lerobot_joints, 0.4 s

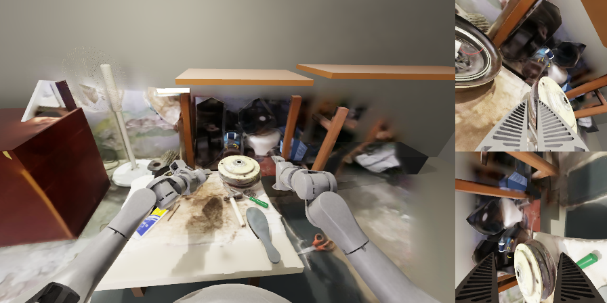R joints -39 -26 -22 -113 109 26 -54, 692 -190 186, 86 5 -51, -50 -4 -86, 119. L joints 33 25 20 -93 -87 21 29, 732 106 139, 84 -32 -44, 11 -69 71, 15. Base. Camera 37 26 665, 87 -1 -50, 0 -100 1
{"right_j1.pos": -39.1, "right_j2.pos": -26.2, "right_j3.pos": -22.3, "right_j4.pos": -113.4, "right_j5.pos": 109.4, "right_j6.pos": 25.6, "right_j7.pos": -53.9, "right_grip.pos": 99, "left_j1.pos": 33.4, "left_j2.pos": 24.9, "left_j3.pos": 20.4, "left_j4.pos": -92.9, "left_j5.pos": -87.0, "left_j6.pos": 21.5, "left_j7.pos": 29.3, "left_grip.pos": 13, "forward.pos": 0.0, "left.pos": 0.0, "turn_left.pos": 0.0}

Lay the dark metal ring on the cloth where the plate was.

{"right_j1.pos": -39.1, "right_j2.pos": -26.2, "right_j3.pos": -22.3, "right_j4.pos": -113.4, "right_j5.pos": 109.4, "right_j6.pos": 25.6, "right_j7.pos": -53.9, "right_grip.pos": 100, "left_j1.pos": 23.3, "left_j2.pos": 29.1, "left_j3.pos": 24.7, "left_j4.pos": -87.6, "left_j5.pos": -84.9, "left_j6.pos": 32.2, "left_j7.pos": 34.3, "left_grip.pos": 13, "forward.pos": -0.1, "left.pos": 0.0, "turn_left.pos": 0.0}
